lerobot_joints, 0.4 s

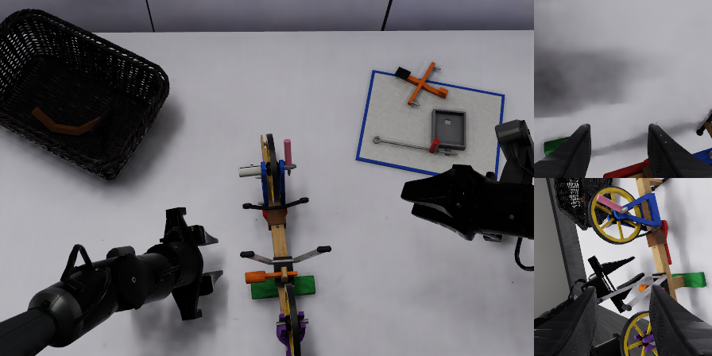R joints -5 87 -53 65 67 -21, 314 -160 226, 31 79 -53, -16 -50 -85, 34. L joints -32 94 -38 -42 12 -85, 293 97 48, 35 -40 -85, 94 17 30, 38. Camera 28 14 931, 40 0 -92, 1 -100 0
{"right_j1.pos": -4.7, "right_j2.pos": 86.9, "right_j3.pos": -52.8, "right_j4.pos": 65.0, "right_j5.pos": 66.8, "right_j6.pos": -21.5, "right_grip.pos": 34, "left_j1.pos": -32.1, "left_j2.pos": 93.8, "left_j3.pos": -38.0, "left_j4.pos": -42.1, "left_j5.pos": 12.3, "left_j6.pos": -84.9, "left_grip.pos": 38}

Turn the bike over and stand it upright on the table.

{"right_j1.pos": -4.7, "right_j2.pos": 86.9, "right_j3.pos": -52.7, "right_j4.pos": 65.1, "right_j5.pos": 66.8, "right_j6.pos": -21.5, "right_grip.pos": 34, "left_j1.pos": -30.8, "left_j2.pos": 96.5, "left_j3.pos": -43.0, "left_j4.pos": -47.3, "left_j5.pos": 26.3, "left_j6.pos": -83.3, "left_grip.pos": 39}
